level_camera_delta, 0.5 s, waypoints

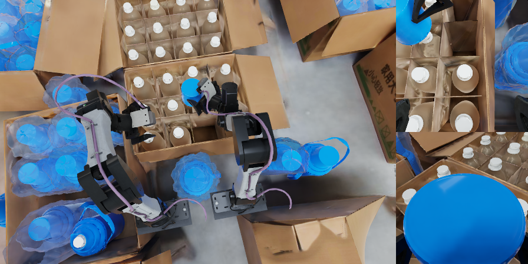R -5 885 368, -72 43 55, 63 7 77, 88. L -176 803 216, 64 75 17, 20 4 -98, 89. Camera 1397, 0 97 22, 100 0 0

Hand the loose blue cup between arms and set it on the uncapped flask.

R450480410508435505459 L524498534496499493501
